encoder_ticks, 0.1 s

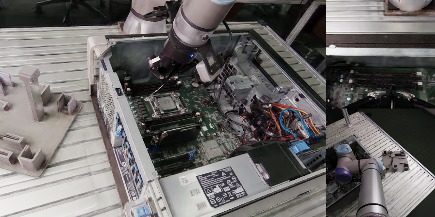R joints 60 -100 135 -113 -98 -30, 296 -61 83, -26 0 -97, -1 100 0, 0. Camera 696 -316 491, -55 39 -74, 36 91 21
2726,906,3588,764,934,1704,0

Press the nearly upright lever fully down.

2729,910,3593,756,934,1707,0
